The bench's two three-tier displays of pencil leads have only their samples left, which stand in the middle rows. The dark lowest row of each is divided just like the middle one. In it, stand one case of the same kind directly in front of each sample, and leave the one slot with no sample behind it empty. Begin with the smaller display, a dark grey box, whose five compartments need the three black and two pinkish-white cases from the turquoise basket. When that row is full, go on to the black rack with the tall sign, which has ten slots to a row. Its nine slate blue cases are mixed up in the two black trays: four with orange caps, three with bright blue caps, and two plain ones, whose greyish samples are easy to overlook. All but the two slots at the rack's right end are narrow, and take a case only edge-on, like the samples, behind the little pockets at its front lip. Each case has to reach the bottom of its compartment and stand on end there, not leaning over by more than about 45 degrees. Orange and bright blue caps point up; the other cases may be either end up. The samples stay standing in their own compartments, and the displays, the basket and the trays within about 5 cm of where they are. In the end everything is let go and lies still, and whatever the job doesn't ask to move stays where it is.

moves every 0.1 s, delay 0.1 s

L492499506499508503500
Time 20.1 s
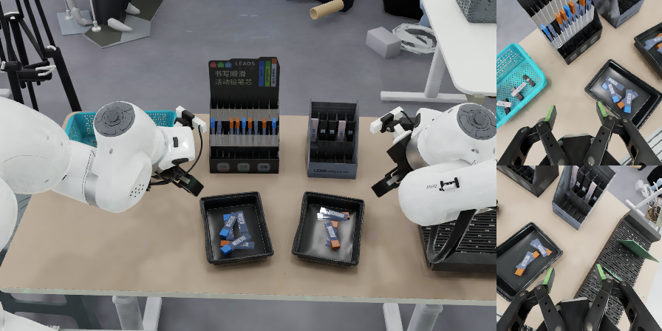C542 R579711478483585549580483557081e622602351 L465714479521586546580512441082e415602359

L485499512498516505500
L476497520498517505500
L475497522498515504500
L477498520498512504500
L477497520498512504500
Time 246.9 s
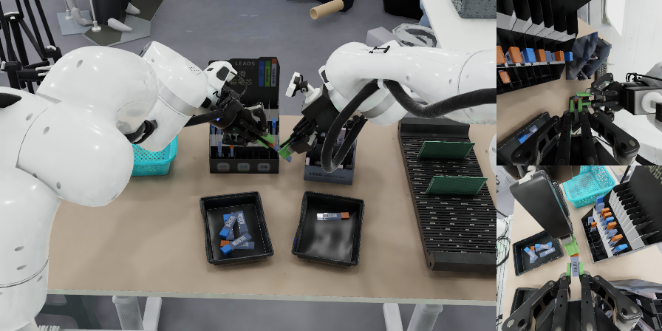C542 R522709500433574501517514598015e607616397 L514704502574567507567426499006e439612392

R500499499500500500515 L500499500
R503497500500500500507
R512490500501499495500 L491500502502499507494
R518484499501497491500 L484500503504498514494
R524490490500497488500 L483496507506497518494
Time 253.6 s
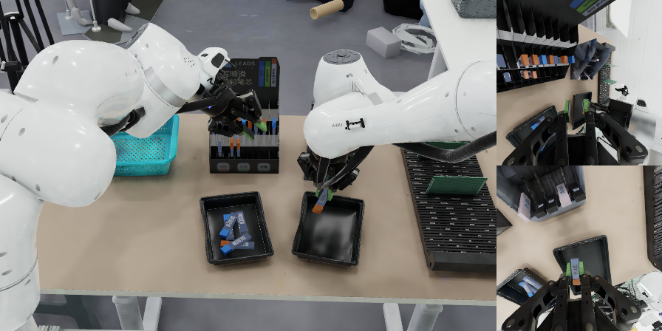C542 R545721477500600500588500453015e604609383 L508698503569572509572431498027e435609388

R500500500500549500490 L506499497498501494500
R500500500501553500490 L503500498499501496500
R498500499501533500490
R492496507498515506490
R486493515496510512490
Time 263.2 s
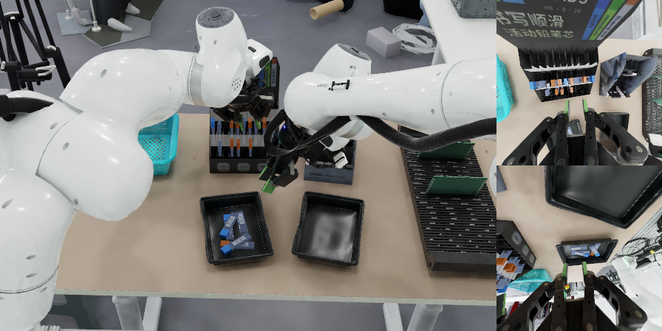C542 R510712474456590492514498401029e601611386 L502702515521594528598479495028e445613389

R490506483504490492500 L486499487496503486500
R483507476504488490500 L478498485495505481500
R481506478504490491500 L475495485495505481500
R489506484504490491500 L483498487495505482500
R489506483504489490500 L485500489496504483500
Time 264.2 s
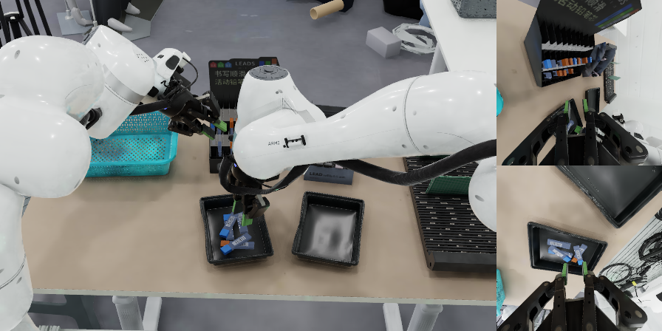C542 R499719458487599495547502412029e591614385 L486699504569571510572431491028e427607387

R495506495502493495500 L491500496497502489500
R496505497502495497500 L494500497498502493500
R499504497502495496500 L498499497498502493500
R498503496502495495500 L497499498498502492500
R495505495502494495500 L493499497497503490500
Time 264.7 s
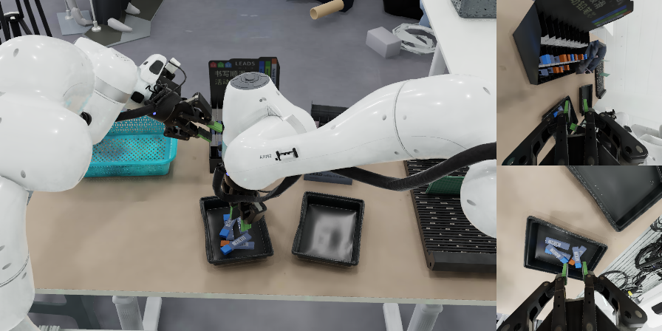C542 R498721456496600498556501417029e589616386 L484698502580560505560421492028e426608389

R496505496502495496500 L494499498497502492500
R499502499501497498500 L499500500499501496500
hold
hold
hold
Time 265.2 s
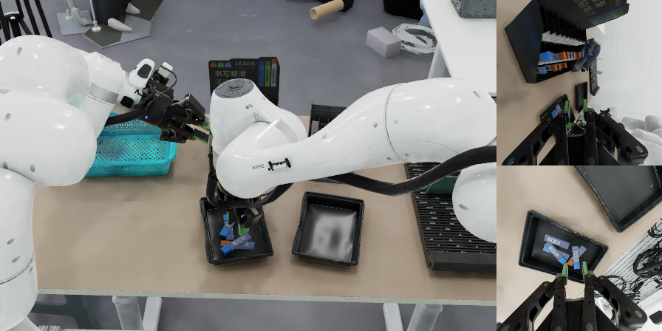C542 R497722455500600500561500420029e586617386 L482698501585553502553415493028e426609392

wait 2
R500509499
R501517499
R501523500
R501521500
R501515500
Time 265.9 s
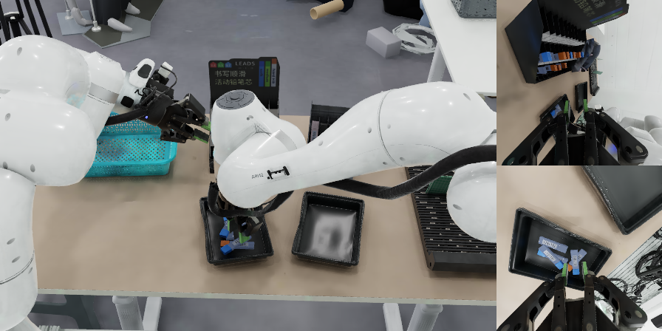C542 R497729455500600500561499421029e585618387 L482698501585553502553415493027e426609392

R500511501
R500507501
R500505501
R500503501
R500502501
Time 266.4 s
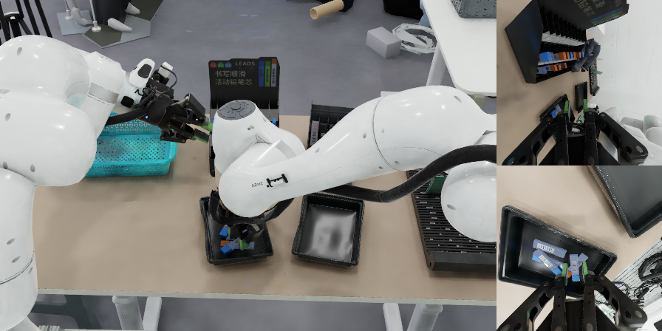C542 R497734455500600500561499421029e584619388 L482698501585553502553415493027e426609392

R500501501500499500471
R500501501500499500471
R500500501500500500474
R500500501500500500483
R500499500500500500485
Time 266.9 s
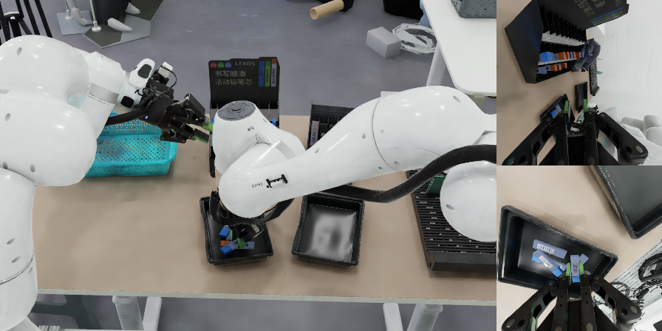C542 R497734455500600500561499421015e584619388 L482698501585553502553415493027e426609392

R500499500500500500485
R500490501500501501485
R500480501
R500465508498507504490
R500458514497512507490
R501468525497513508490
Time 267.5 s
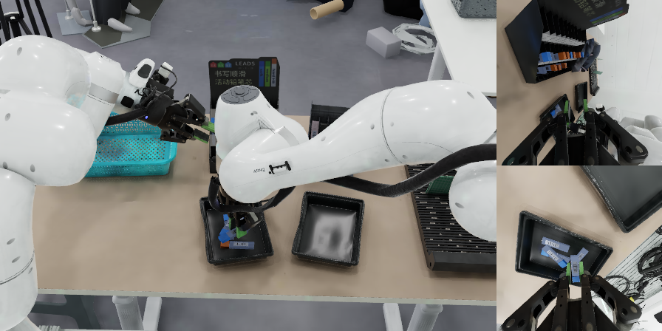C542 R497727456498600499558501418015e586618387 L482698501585553502553415493027e426609392

R501481528497512507490
R497494522498508505490
R497493525498509506490
R497491528497511507490
R499489534497513508490
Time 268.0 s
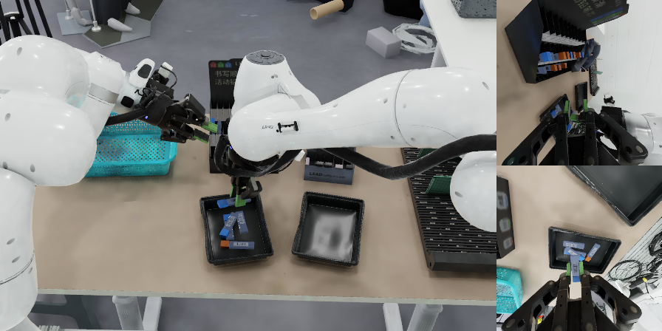C542 R496716470483599497537503407015e589618391 L482698501585553502553415493027e426609392

R499492532497513508490
R497492524497513508490
R497492524497513508490
R499493523497513508490
R498494522498514509490
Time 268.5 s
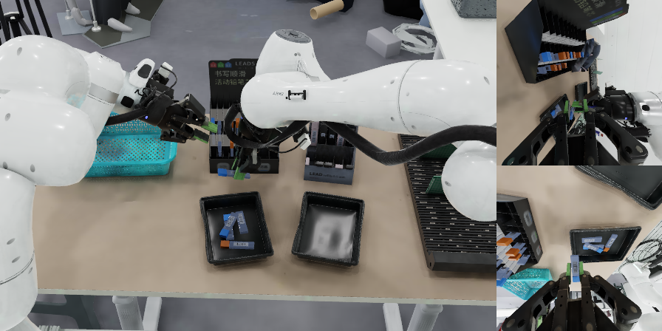C542 R496711486469595497513501401015e590621396 L482698501585553502553415493027e426609392

R498495518498514509490
R499496515498512508490
R499497509498507505490
R499497508498507504490
R498497507498508504490
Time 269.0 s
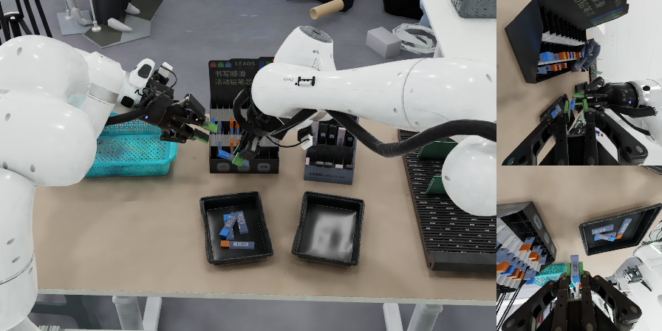C542 R496709494457590501493498400015e591621398 L482698501585553502553415493027e426609392

R499497508499507505490
R500499505499505504490
R500499505499506504490
R499498506499508504490
R499497506499508505490
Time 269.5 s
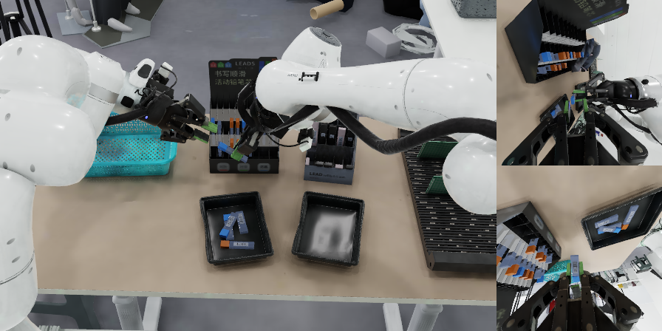C542 R495708498451587505481495402015e592622399 L482698501585553502553415493027e426609392

R500498503499505504490
R501499501499502502490
hold
hold
hold
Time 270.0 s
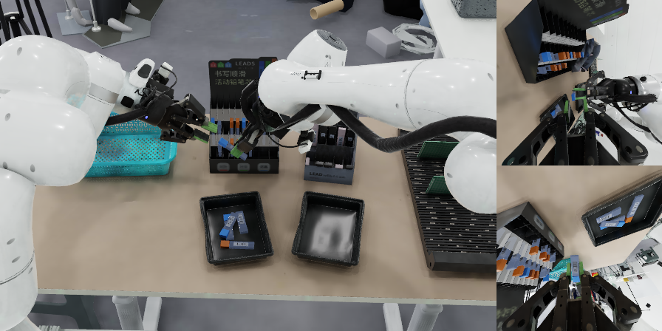C542 R495708499448585507475492403015e592621399 L482698501585553502553415493027e426609392

hold
L503505501
L507510501
L511513502
L512511502
L510507502
L509506502
L506504502500500500473
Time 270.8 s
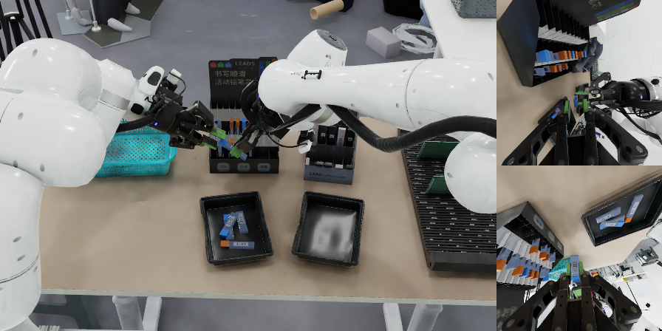C542 R495707499447585507475492403015e593621399 L487703501585553502553415493027e429611394

L503502501500500500473
L500500501500500500477
L500500501500500500486
L501500501500500500494
L501500501500500500494
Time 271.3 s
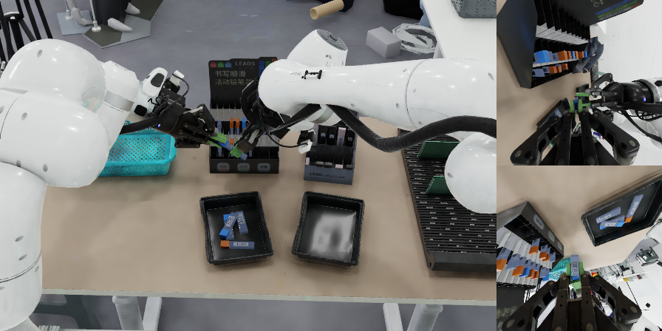C542 R495707499447585507475492404015e593621399 L488704502585553502553415493006e430611395

R500500500500500500515 L501500501500500500494
R500499500500500500515 L500500501
R501498499500500500515
R501497499500500500514 L499500500
R506491499500500500505 L494501501502499507494
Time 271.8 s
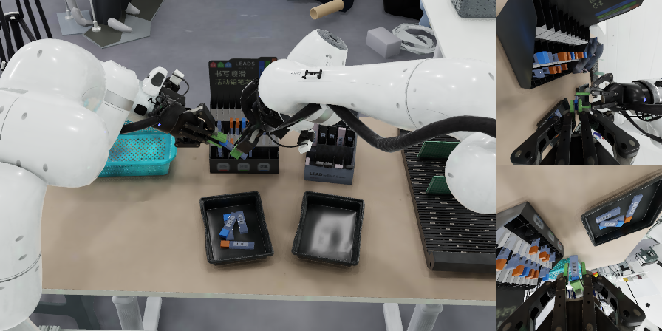C542 R495707499447585507475492403027e593621398 L488704502585553502553415493006e430611394

R510485500 L489502502504497514494
R512482499 L490499504504496518494
R510483499 L492498504504496518494
R507486499 L493499509504496518494
R506486500 L496496510505495518494
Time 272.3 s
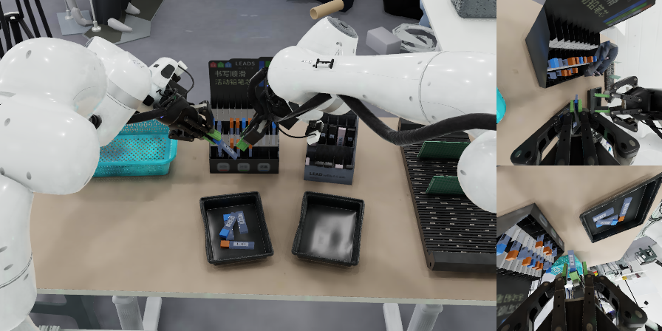C542 R499700498447585507475492403029e596618395 L484704505569572511573432491006e429608389

R506486501 L497495509505496518494
R505487501 L496495510505496519494
R503493501 L496495510504496518494
R502498501 L496495511504495518494
R501501502 L496496511504495518494
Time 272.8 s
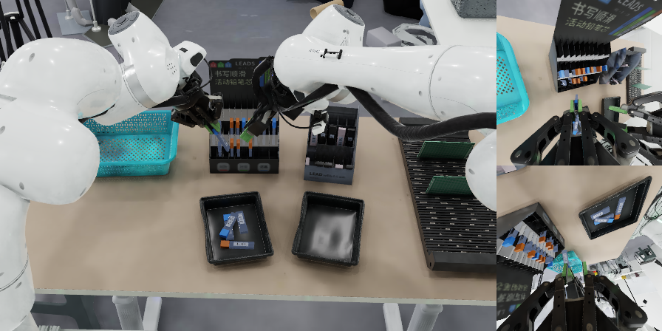C542 R501694498447585506475492403029e597616394 L483701511542588522591459492006e430608386

R501501502 L496496512505495519494
L496495511505496518494
L495495511505496518494
L496496506502497511494
L497499506502497509494
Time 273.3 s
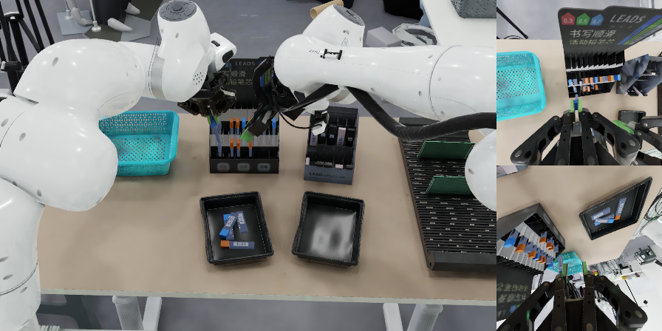C542 R501694498447585507475492403029e597616394 L482699516512594531599489497006e436609387

L495500507502498508494
L497501508503498509494
L499503505501499505494
L497505503
L497506502
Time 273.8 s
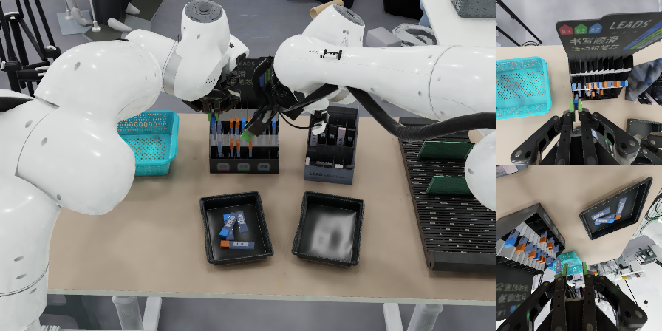C542 R501694498447585507475492403029e597616394 L481700519500594534600500499006e440611388

L499505502
L499504501
hold
hold
hold
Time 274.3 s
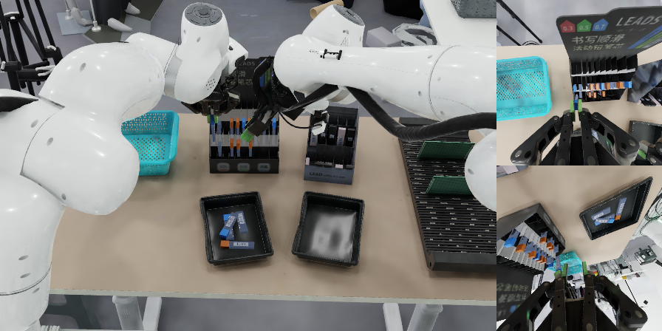C542 R501694498447585507475492403029e597616394 L481702520500594534600500500006e441612389

hold
L499505500
L499510500
L499516501
L500518501
L501519501
L501518500
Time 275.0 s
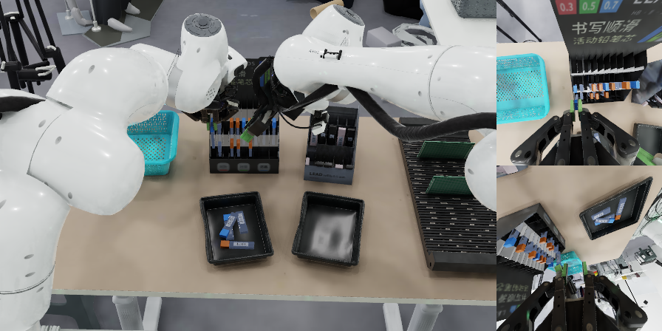C542 R501694498447585507475492403029e597616394 L480708520500594534600500499006e443613390

L500519501
L500518501
L500515501
L501512500
L501508500
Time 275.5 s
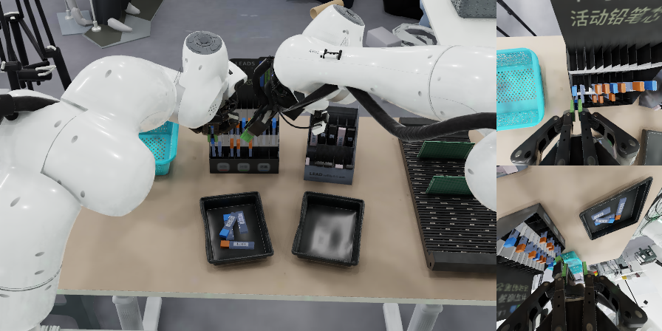C542 R501694498447585507475492403029e597616394 L480717520500594534600500499006e446615392

L500505501
R498505494502493497500 L500502501500500500514
R496510489504485495500 L500501501500500500511
R494513486504482494500 L501501500500500500510
R495512488504482494500
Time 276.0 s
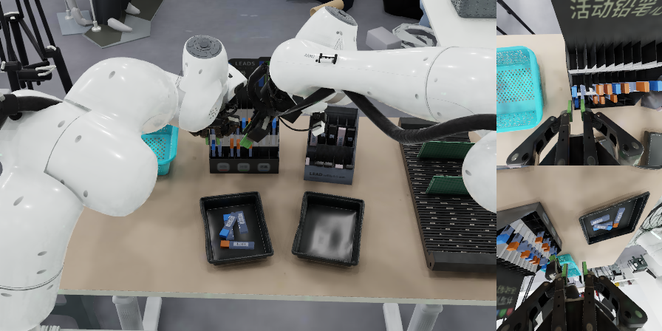C542 R500697495451587503488497401029e596617394 L480718520500594534600500499017e446615392

R496512486504483494500 L500490498
R495511486504483494500 L500480495
R496512486504482494500 L500474492498501495500
R496512487504482494500 L500477492496502490500
R495512487504482494500 L499483495495504484500
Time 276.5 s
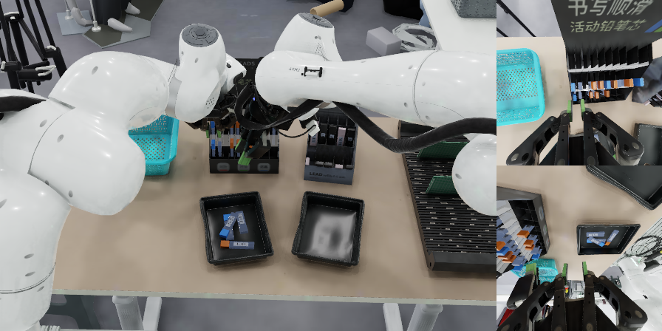C542 R498704488462592496521504402029e593619396 L481710518505594533600495499017e442612390

R496512487504482493500 L500485495495505483500
R496512486503483493500 L502485493495505482500
R496512487504483494500 L502484492495504482500
R495512487504482494500 L501485491495505482510
R496512487504482494500 L499487489495505482510
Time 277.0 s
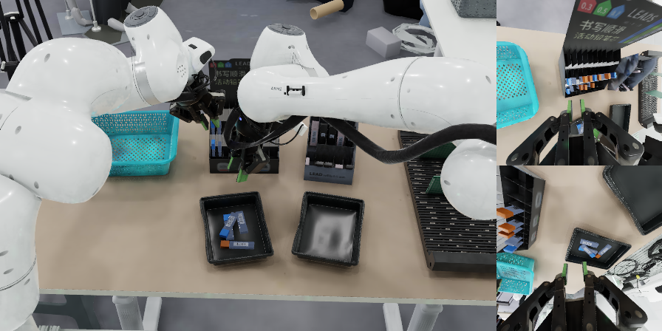C542 R496710481475597493552507415029e589622397 L481702515536590524593464494018e432609388

R496512486503482494500 L498490486495504482507
R496512487504483494500 L497491485496504482500
R496512487504483494500 L496493484496505483500
R496511488504484494500 L495495485496505484500
R498507493502490496500 L497497490497503490500
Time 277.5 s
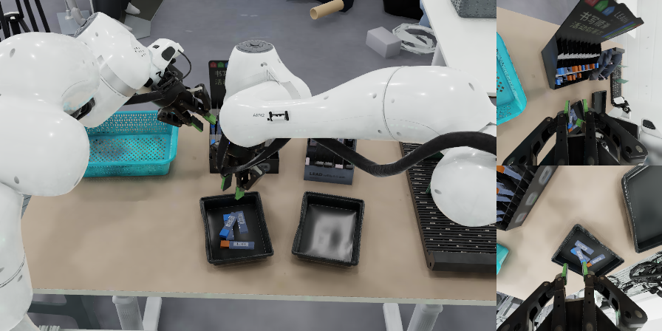C542 R493717474488599494577506436029e585623396 L479697508564576513577437491027e426607387

R499506495502491497500 L498498492497502491500
R499506494502489497500 L500497491497502490500
R498507493502490497500 L496498491497503489500
R498504495501493498500 L496499494498502493500
R500503497501493498500 L500498495498502493500
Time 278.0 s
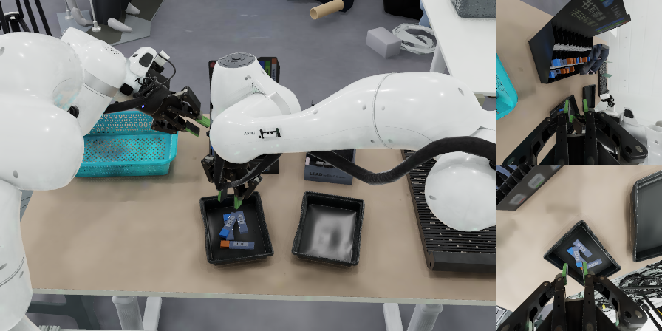C542 R492720471495600497587503451029e583625396 L477696504577564507564424492027e424607388

R500504495502491497500 L500498495498502492500
R498505494502490496500 L497498494498503490500
R498505494502491497500 L497498494498502491500
R500502498500496498500 L500499497498501496500
hold
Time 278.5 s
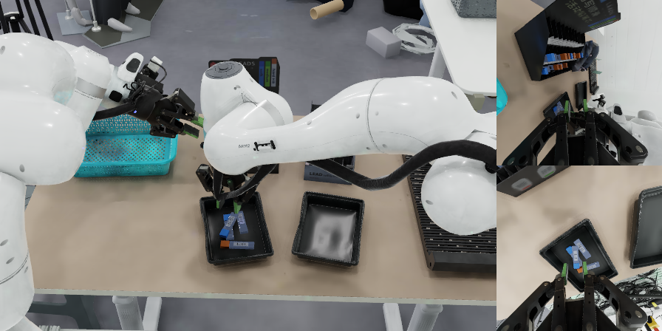C542 R492723469500600500593500464029e581625395 L476695501585553502553415493027e423608391

hold
hold
hold
hold
hold
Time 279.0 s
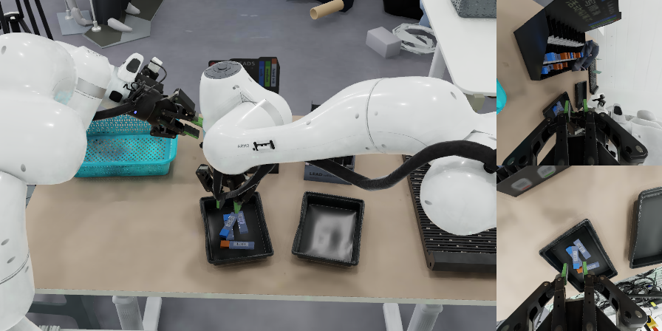C542 R492722469501600500593499464029e581626396 L477695501585553502553415493027e423608391

hold
R500509500
R501517500
R500523501
R500521502
R500515502
R500512502
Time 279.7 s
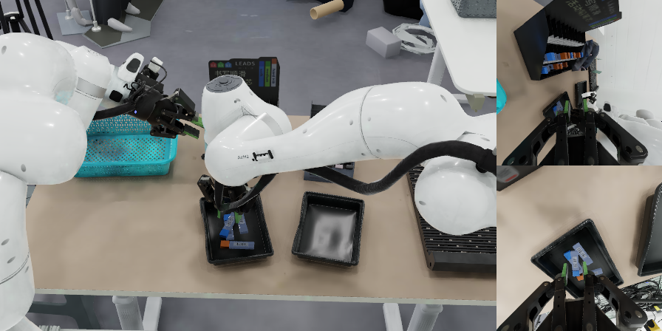C542 R492730469501600499593499464029e580627397 L477695501585553502553415493027e423608391

R500508501
R500505501
R500502501
R500502501
R500502501501500500470
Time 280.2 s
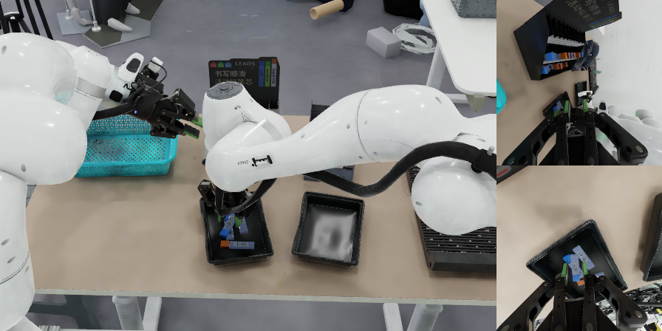C542 R492734469501600499593499464029e580628398 L477695501585553502553415493027e423608391

R500502501501500500470
R500500501501500500473
R500499501501500500483
R500499501501500500485
R501499500500500500485
